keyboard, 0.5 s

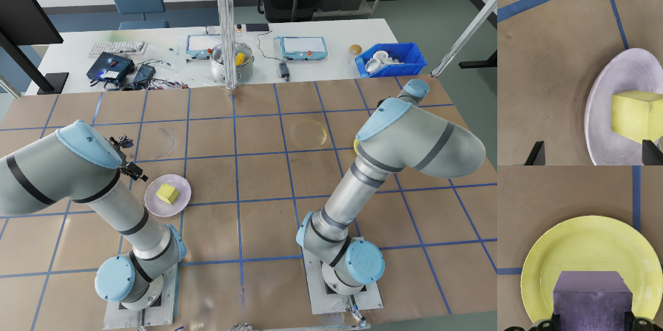R 585 950 683, -1 100 0, 100 1 7, 51. L -453 971 491, 53 81 -25, 73 -58 -35, 88. Camera 1038, 0 87 50, 100 0 0

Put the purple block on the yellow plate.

R> f1 x40
